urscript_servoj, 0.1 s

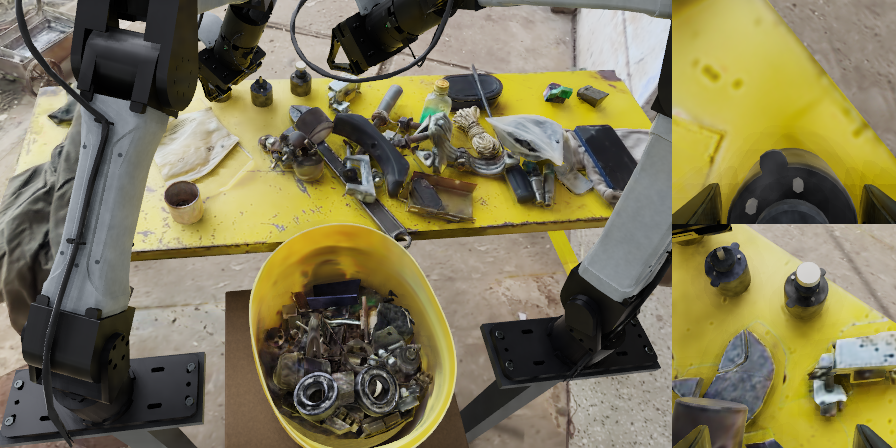R joints 28 101 77 -26 -7 -7, 409 -39 150, 51 41 -76, 61 -79 -2, 51. L joints -21 143 122 -60 -24 -69, 505 159 22, 27 34 -90, 77 -64 -1, 51. Camera -174 80 567, 56 -13 -82, -13 -99 6
servoj([0.4936, 1.7646, 1.3427, -0.4471, -0.1196, -0.1177]) # right
rq_move(122) # right
servoj([-0.3655, 2.4951, 2.1280, -1.0553, -0.4226, -1.2068]) # left
rq_move(124) # left

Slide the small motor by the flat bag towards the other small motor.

rq_move(120) # right
servoj([-0.3696, 2.4746, 2.1566, -1.1002, -0.4233, -1.2065]) # left
rq_move(121) # left
